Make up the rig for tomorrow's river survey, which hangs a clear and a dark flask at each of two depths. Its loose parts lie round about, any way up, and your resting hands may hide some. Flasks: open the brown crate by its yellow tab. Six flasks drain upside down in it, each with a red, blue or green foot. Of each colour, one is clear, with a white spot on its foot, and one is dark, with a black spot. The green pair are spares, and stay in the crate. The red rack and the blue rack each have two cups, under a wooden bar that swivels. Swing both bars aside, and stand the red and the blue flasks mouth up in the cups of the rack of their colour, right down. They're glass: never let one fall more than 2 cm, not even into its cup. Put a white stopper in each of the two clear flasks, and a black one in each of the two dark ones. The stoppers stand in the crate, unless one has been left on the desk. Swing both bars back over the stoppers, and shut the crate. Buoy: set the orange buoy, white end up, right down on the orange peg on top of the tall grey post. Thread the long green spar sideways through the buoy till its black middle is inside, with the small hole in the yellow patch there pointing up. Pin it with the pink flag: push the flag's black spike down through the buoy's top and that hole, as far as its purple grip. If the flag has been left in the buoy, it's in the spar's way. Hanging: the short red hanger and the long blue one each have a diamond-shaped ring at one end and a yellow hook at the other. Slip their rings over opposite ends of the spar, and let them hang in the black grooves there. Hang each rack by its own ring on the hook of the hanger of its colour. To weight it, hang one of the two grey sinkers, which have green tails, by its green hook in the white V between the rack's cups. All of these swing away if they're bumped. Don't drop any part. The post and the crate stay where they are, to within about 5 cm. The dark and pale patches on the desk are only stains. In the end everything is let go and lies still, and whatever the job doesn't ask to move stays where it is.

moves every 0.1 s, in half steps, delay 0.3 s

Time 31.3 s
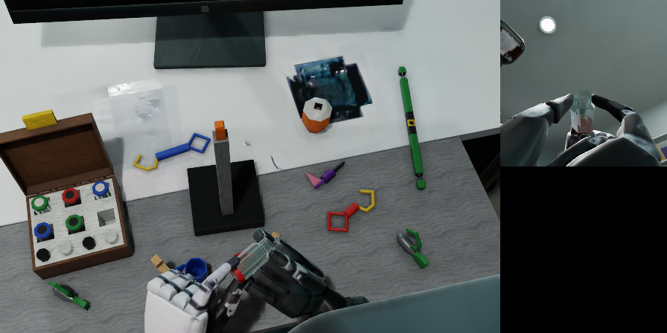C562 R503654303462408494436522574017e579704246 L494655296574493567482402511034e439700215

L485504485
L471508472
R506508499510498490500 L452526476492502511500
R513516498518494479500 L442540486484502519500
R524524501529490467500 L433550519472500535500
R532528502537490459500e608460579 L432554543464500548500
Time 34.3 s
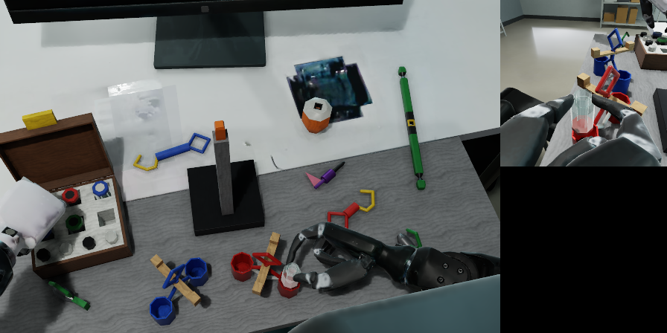C562 R514691308412526460459501591017e620672283 L417698327477596513551500586035e398650238

hold
hold
hold
R500500502504500499500
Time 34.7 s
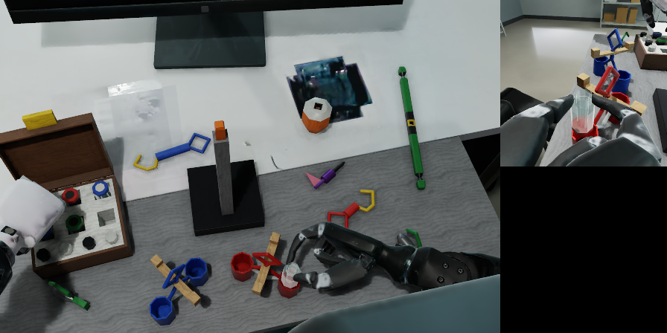C562 R514691308412525460459501591017e620672283 L417697328477596513551500586035e397650238

R499500504507500497500
R500502502
R500506502
R500506500
Re500490508
Re500490508
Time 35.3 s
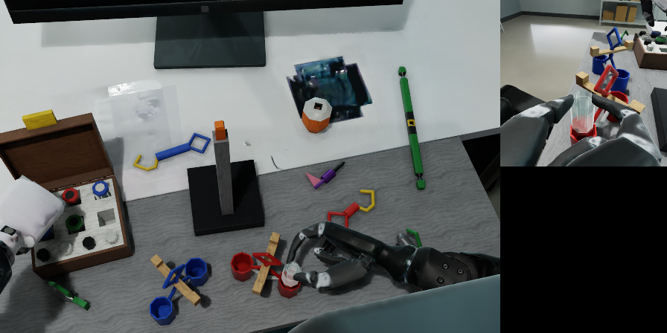C562 R514692309412527461459499591017e620672283 L417697328477596513551500586035e397650238

hold
R499496504
R500496502
hold
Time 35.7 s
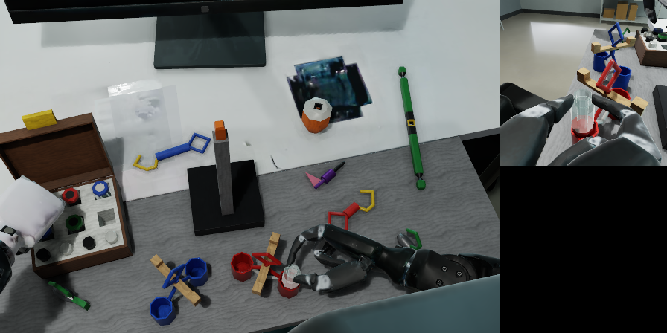C562 R514693308412528461459499591017e620671283 L417697328477596513551500586035e397650238

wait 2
R500500502
hold
R498504500
R498508498
R498510498
R500508498
R498512498e499498504
R499516496e497498504
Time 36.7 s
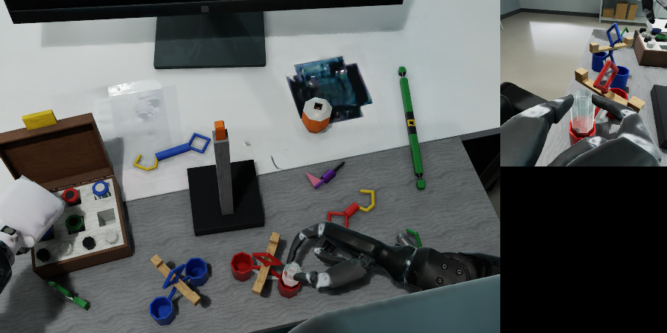C562 R514693309412528461459499591017e620671284 L417697328477596513551500586035e397650238

R499518496
R500514500
R498514500
R498514498
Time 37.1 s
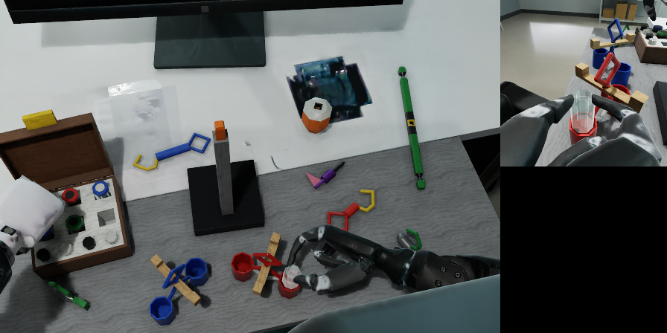C562 R514695309412528461459500591017e620671284 L417697328477596513551500586035e397650238

R498516498
R498516498
R499516496
R499516494
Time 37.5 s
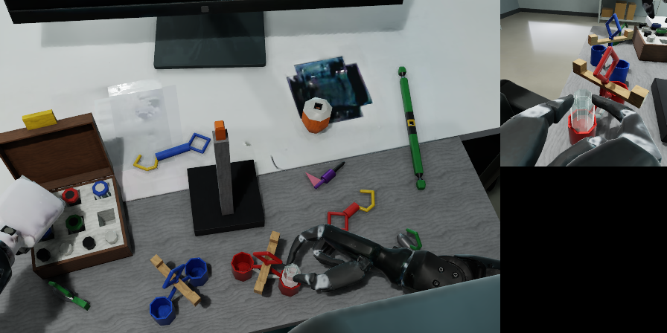C562 R514697310412528462460498592017e619671284 L417697328477596513551500586035e397650238

R499518494
R499516494
R497518493
R497518493
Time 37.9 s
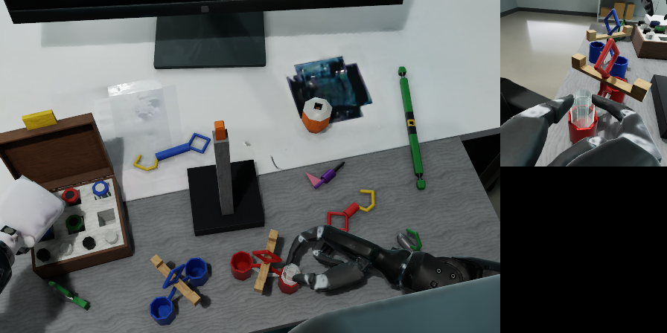C562 R514699311412528462460498592017e618672283 L417697328477596513551500586035e397650238

R497516493
R499510494
R499506494
R499504494
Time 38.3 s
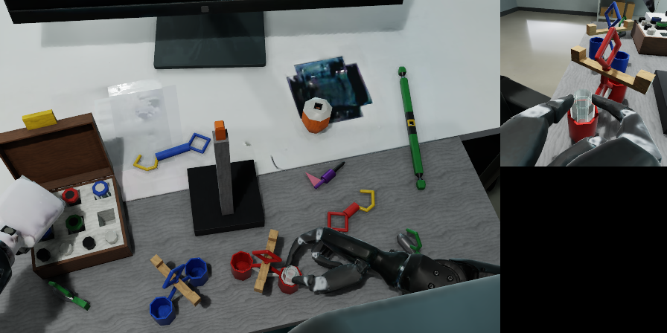C562 R514702311412528462460498592017e618673283 L417697328477596513551500586035e397650238

R499504494
R497504493
R499502496
hold
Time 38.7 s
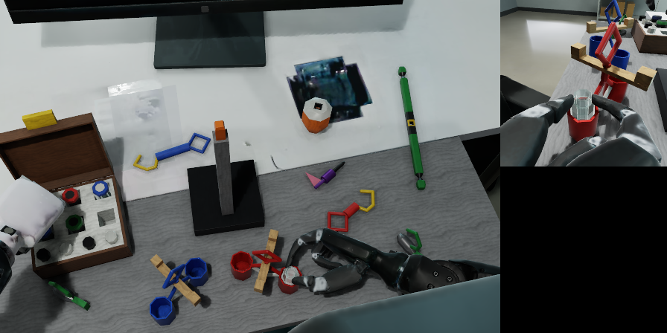C562 R514702311412528462460498592017e618674283 L417697328477596513551500586035e397650238

hold
hold
R500500500500500500537 L498510498
R500500500500500500537 L495520497500500498500
R516494509500502500520 L493526496
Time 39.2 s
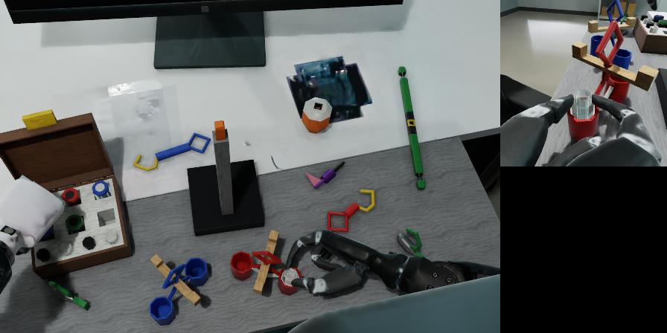C562 R514703310412528462460498592017e617674283 L417697328477596513551500586035e397650238

R535488517500502500505 L493532496
R540470526494502507496 L496530497
R538454532491504516500 L500530498
R503430527483506531500 L502522498e501496506
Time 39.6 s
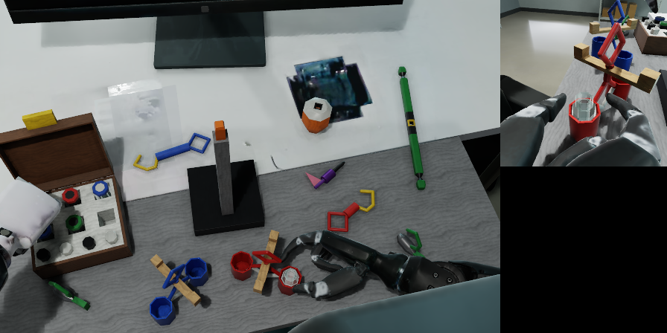C562 R515702310412528461459498591042e618674282 L415699328478596514550498587035e398650238

R470414516477508542500 L505514497e499490506
R451406509474506548500e460550484 L502504498500500500475
R448402504473504552500e449560478 L502502500500500500475
R454404507473504554500 L502502500500500500489
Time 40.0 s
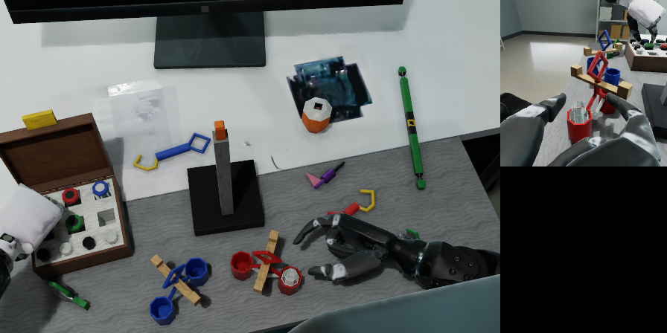C562 R518692314408511462462500592042e621672282 L415703328478597514550499586035e398651238

R456408507471504553500 L502502500500500500495
R457406510471504553500 L502502498500500500495
R459404510471504553500e412562470 L500500500500500500495
R461404510470504555500e397564463 L500492500500500500505e495484503
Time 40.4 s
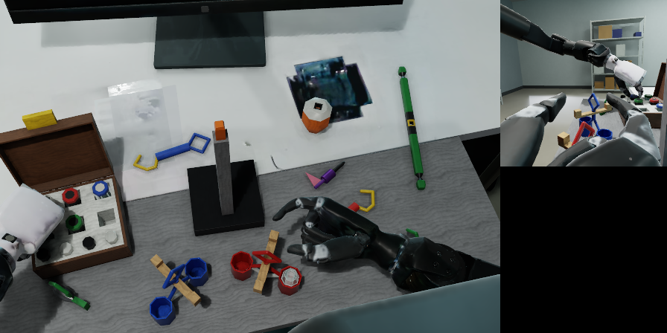C562 R510674316410473466464505593042e612681279 L415704328478597514550499586025e398651238

R463404513468502559500 L500482500e493478503
R464416509474500550500 L498472502
R468422508478500540500e399532475 L498466502
R471434504485500525500e417522479 L498462502
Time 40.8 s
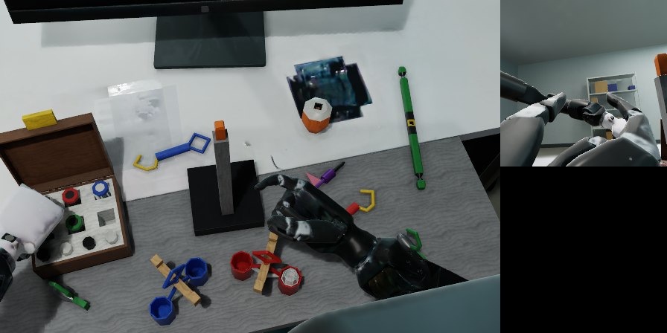C562 R503656319426437477463509593042e597690275 L415704328478597513550499587025e398649239

R473442501491500516500 L498460502
R482468496494500507500 L497458504
R494486499 L497458504
R500494502 L506442501504500499500
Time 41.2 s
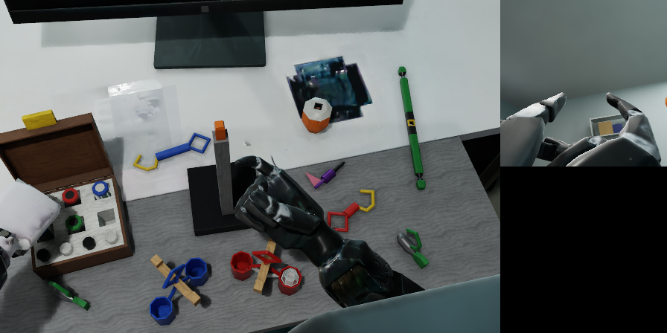C562 R497642319442420486461512591042e581696272 L415699328478597513550500587025e396646239

R499498504e489504492 L512428500507500497500
R499498504e489504492 L538408491518504493500
L560398484527504489500
L579400471530508484500
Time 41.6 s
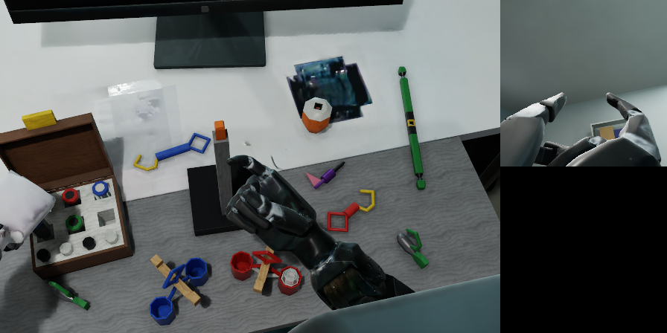C562 R496640319444418488461513591042e578696271 L416691327479597513550499587025e395642238

L583412464530510484500
L584418460530510482500
L588420459529512477500
L590422459528514475500
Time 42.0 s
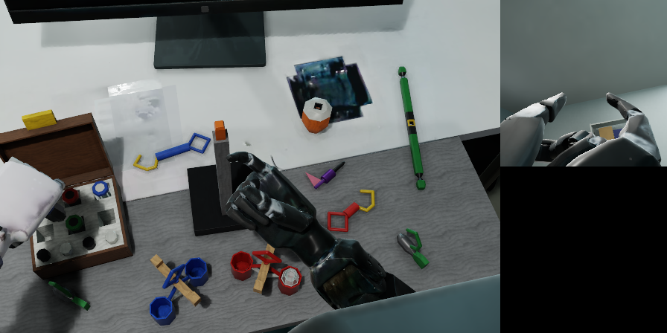C562 R496639320444418488461513591042e577696271 L428672324489595530551479583025e393638233

L589422463528516473500
L588424471529518469500e511560496
L586424477528518465500e520582510
L584430486527520458500
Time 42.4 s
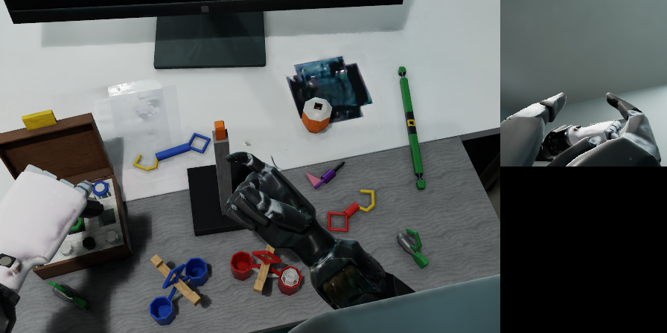C562 R495639319444418488461513591042e576697271 L445656317507587549552455573025e392639228

L586434491525524456500
L579432504528524455500e552600547
L578432510528526453500e568612559
L581446514527528448500
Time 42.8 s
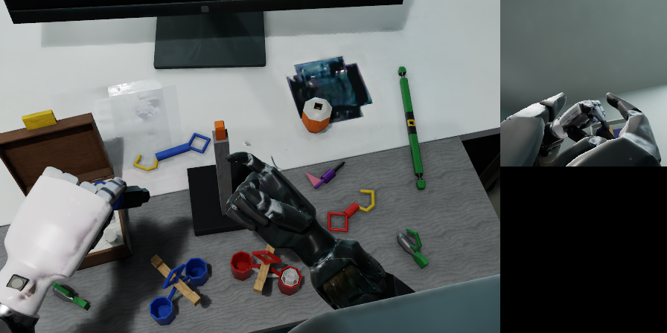C562 R495639319444418488461513591042e576697271 L461641314532572561547431556025e396650231

L580460518527526448500
L576494515523522458500
L575520511519520465500e603600523
L560538506511514476500e587582505
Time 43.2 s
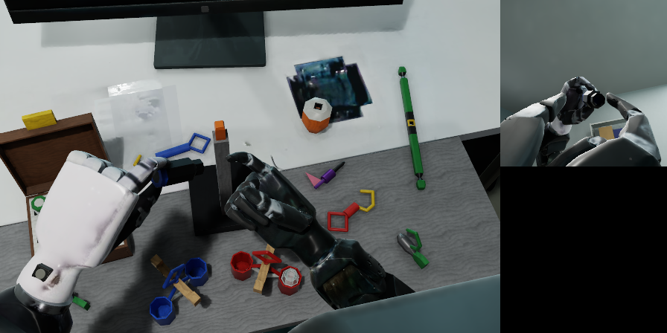C562 R495639319444418488461513591042e576697271 L476629315562544565529410533025e408668240

Re493504493 L547540501506510483500
Re493504493 L525526499502504492500
L510512500
hold
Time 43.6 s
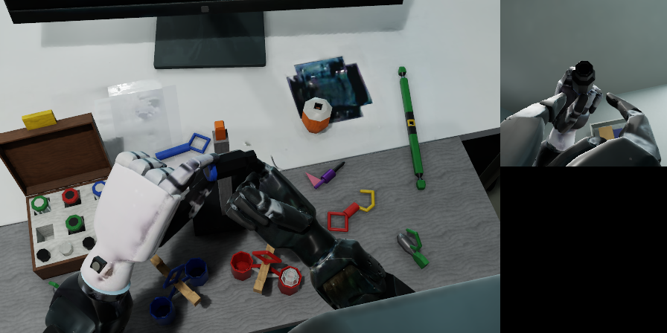C562 R495640320443418488461514591042e576697270 L489631317576522561513403519025e423683245

hold
hold
hold
R489494494498498500500
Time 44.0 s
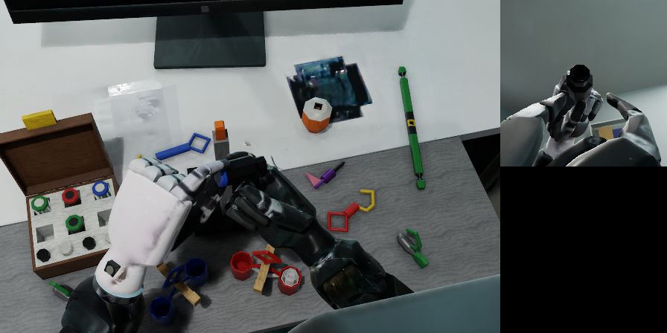C562 R495640320444418488461514591042e575697270 L491634317577521560512402519025e426686244

R480486488496498497500
R480480488
R484478491
R485478495
R485478495
R489486496
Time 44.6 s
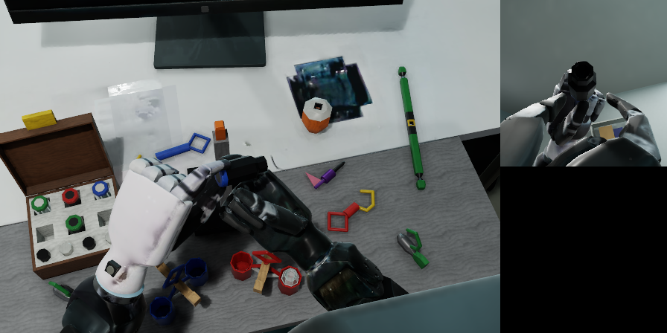C562 R493638318443419490461516591042e574697269 L491634317577521560512402519025e426686244

R493492496
R496498499500498500474
R496500499500500500474
R496500501500500500490
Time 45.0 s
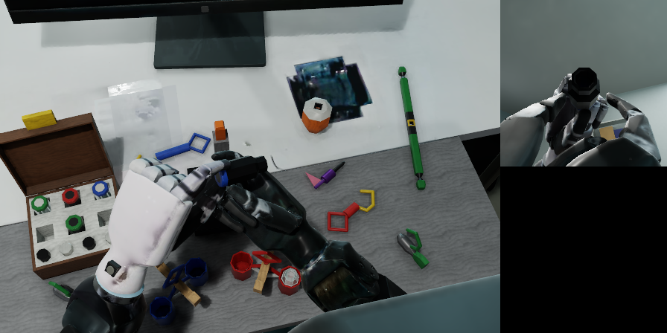C562 R492635317443418489460516590042e571697271 L491634317577521560512402519025e426686244

R498500500500500500495
R498498500500500500495
R498498500500500500495
R498500500500500500505
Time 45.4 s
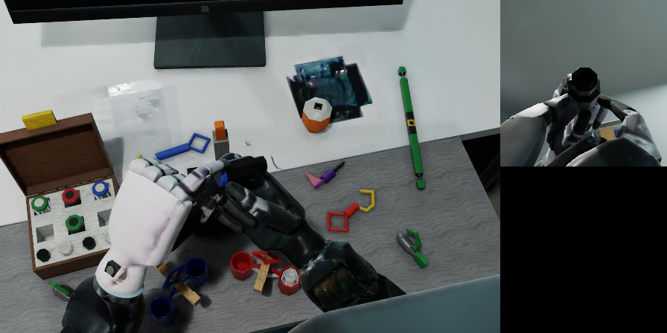C562 R491635317443418489460515590025e571696271 L490634317577520560511402518025e426686244

hold
hold
hold
L500500500500500500523
L500500500500500500523
L500500500500500500511
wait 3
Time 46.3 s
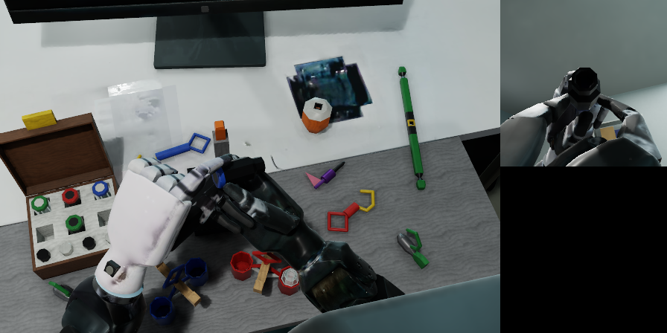C562 R491635317443418489460515590025e571696271 L490634317577520560511402518034e426686244

hold
L486498489
L470498478
R510508500507508493500 L459506463496502501495
R521516498517518487500 L450516457493500505495
R535526501524528480500 L476548458476504516500
R541534500529534475500 L506576462462508525500
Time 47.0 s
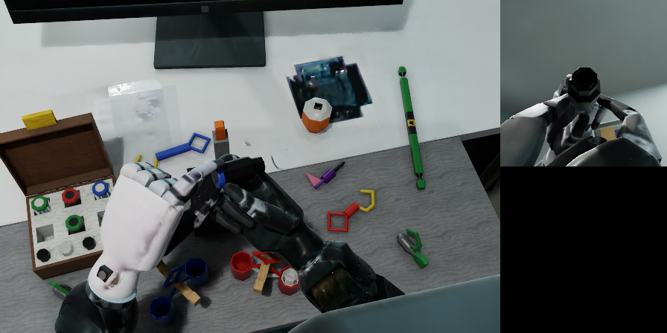C562 R491635317443419488461515591025e572696271 L488634315578520560511402519035e424686241

R545538501533538470500 L525588458459512532500
R547542501535540468500 L528586453461514531500
R546544503539540467500 L530576461470512527500e487492483
R544548505540538465500 L532566472480510520500e505506495
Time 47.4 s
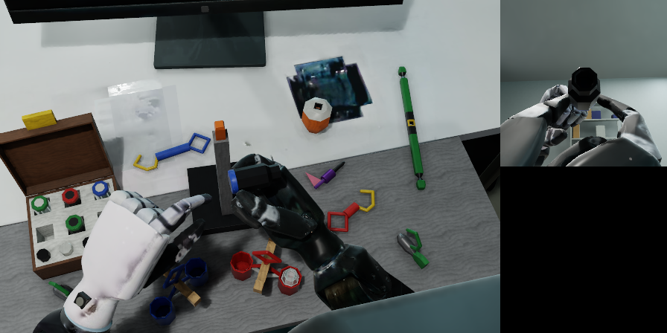C562 R496638317429431486481500598025e578697269 L485643307577538552523409534035e416682232

R538550506540534463500 L533550490487506512500
R531552506542530462500 L536542503493502505500
R518552504543524458500 L524524505
R510552502546520456500e537490499 L510510502
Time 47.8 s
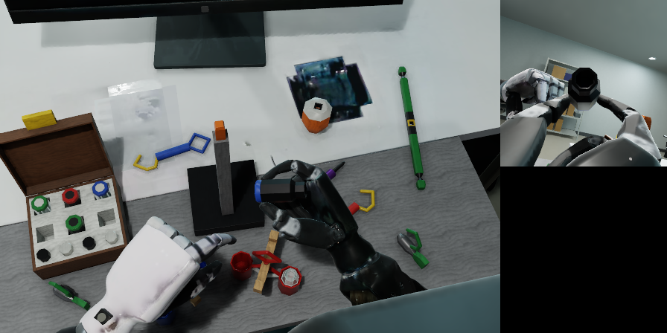C562 R504645317412453491505471596025e588697267 L491657301572559538540421547035e413680230

R497552495546516456500e528490504
R489552494544514456500 L498504502
R482550488544514456500 L498504502
R477546485546512456500 L498504502
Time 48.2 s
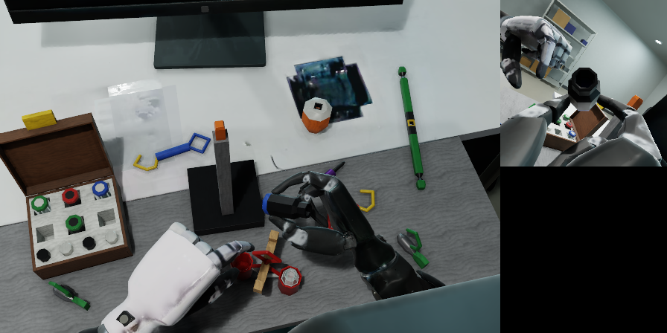C562 R506654317402483496508439579025e596695267 L495660301572560535541422547035e416683231

R474538487548512457500
R473532491547516459500
R479518494542516466500
R481510494536512473500
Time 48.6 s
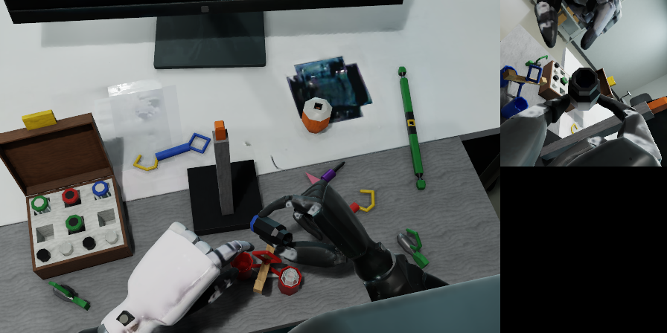C562 R502665314401514507491417555025e599693269 L495660301572560535541422548035e416683231

R486502497528510481500
R490498500523510486500
R494496499511506494500
R496496497e495506495
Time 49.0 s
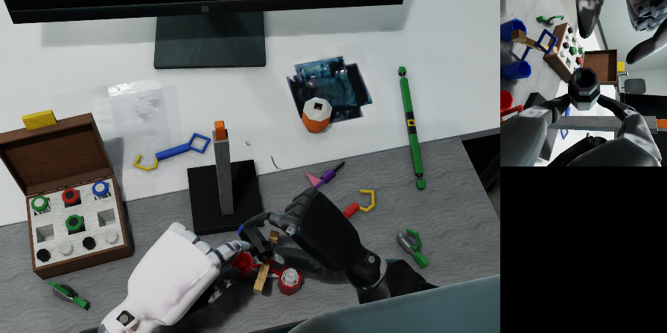C562 R498669313409533524475408531025e599692271 L495661301572560535541423548035e416683231

hold
hold
hold
hold
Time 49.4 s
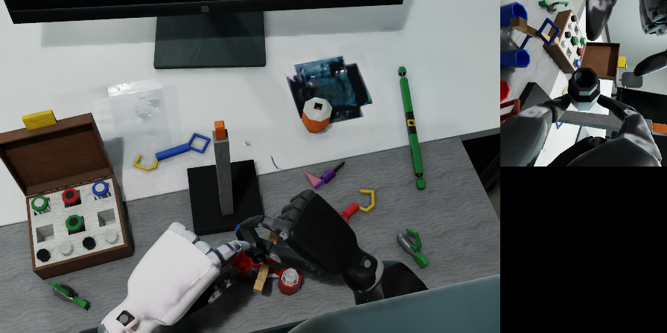C562 R497669314412535530472407525025e598692272 L495661301572560535541423548035e416683231

hold
L508508510500502500500
L517516518498504500500
L521516517
L525510509
L524508505
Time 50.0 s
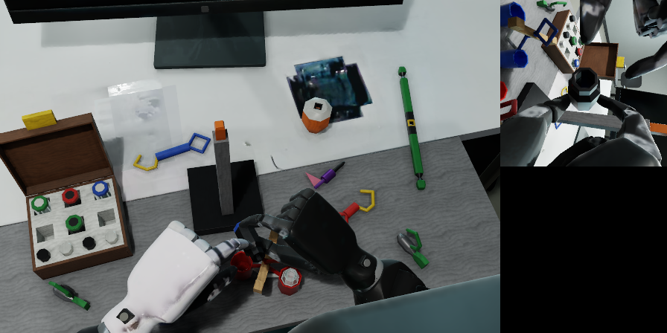C562 R497669314411535530472407525025e598692272 L495662302571561535541423549035e417683231

L524508505
L516502501
L509496498
L505494497504502499474
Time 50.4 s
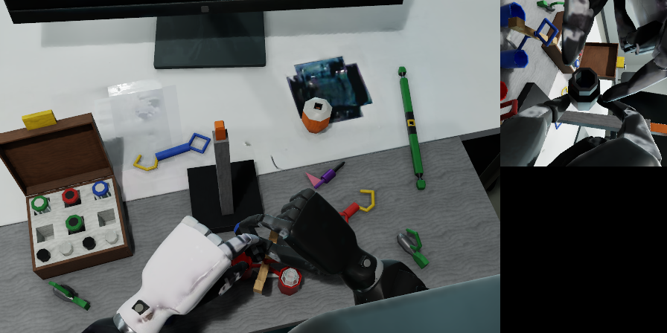C562 R497669314411535530472407525025e598692272 L498666305571561534542424550035e420685233

L504494499504502499474
L504496499502502500492
L502496498500502500495
L502496498500502500495
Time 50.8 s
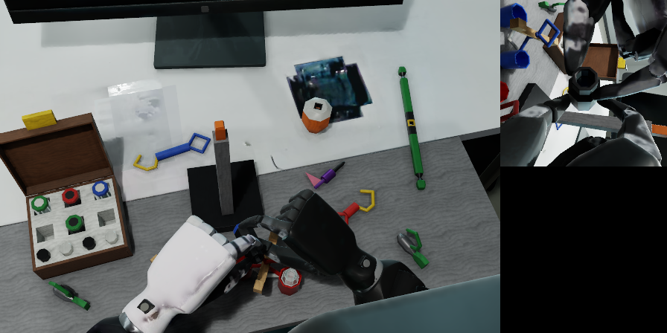C562 R497669313412536530471408525025e598692272 L499666305571561534542423549019e421686234

L502496498502500500495
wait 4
R500500500500500500523
R500500500500500500523
R500500500500500500512
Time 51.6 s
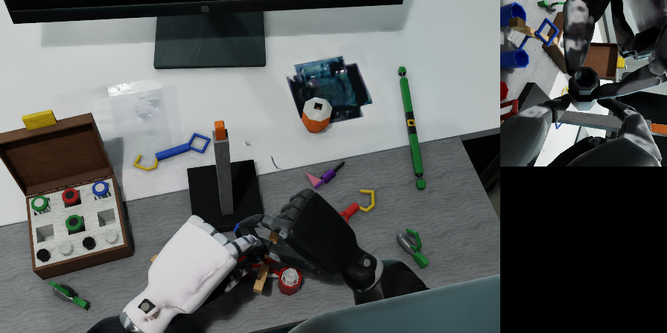C562 R497669314412535530472408525025e598692272 L500666305571561534542423549018e421686234

hold
hold
hold
hold
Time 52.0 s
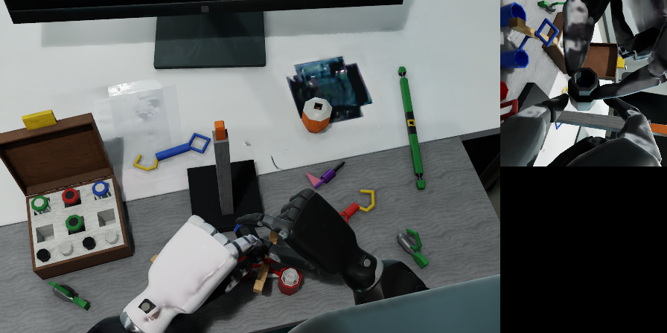C562 R497669314411535530472408525036e598692272 L500666305571561535542423549018e421686234

R521498498
R543496499
R560496498 L481504492491496494490
R564498499 L464506485482490490490
R541480500 L444514474472482486490
R518464502 L431520466467480483490
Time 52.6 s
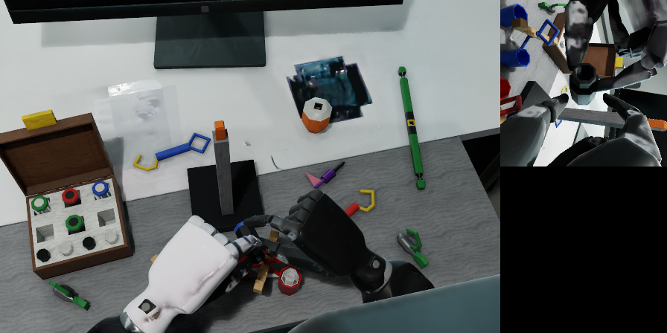C562 R501668313411534530472407525036e601691271 L500666305572560534541423549018e421686233

R504472501e495500503 L426530452459478481490
R500484502e493506496 L423538446455476481490e496502389
R500496502 L427542438455476481490e508504381
L429542437456474477490
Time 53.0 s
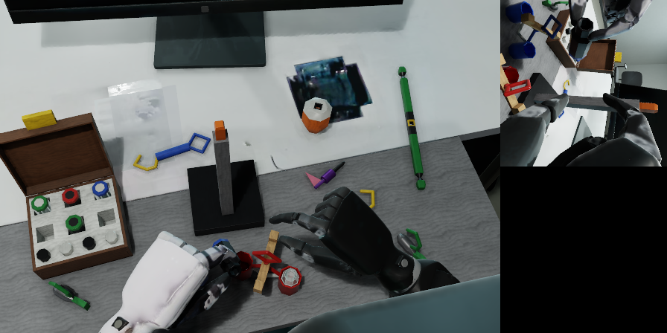C562 R508664312411535530472407525036e608689270 L491667300576558530527430566018e418686223

L433550446454474474490
L431556457452476474490
L436552493451480470504e506494458
L438546524453484468500e504504503
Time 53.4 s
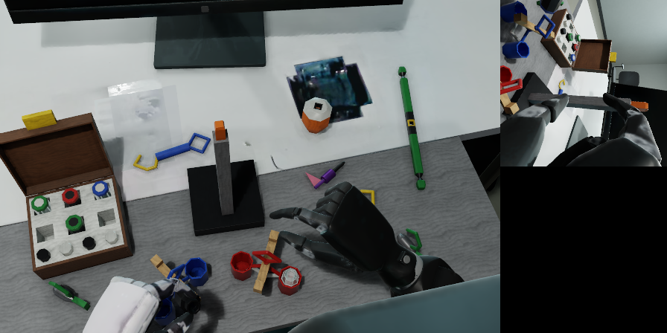C562 R508662313411534530473407525036e607689270 L478674289581554524507451587018e418685204

L451528560459490463500
L463510580466498458500
L476516567479500471500
Re493506493 L487530544491500482500e489496536
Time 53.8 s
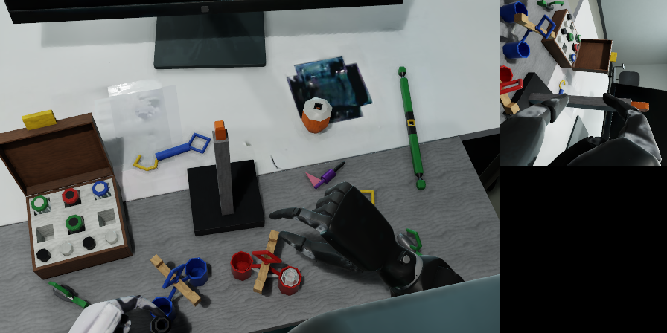C562 R508662313411534530472407525036e607689270 L468684287589542516490484598018e417684197

Re493506493 L498530518496502491500e485488511
L499526506
L493510505
L495506503
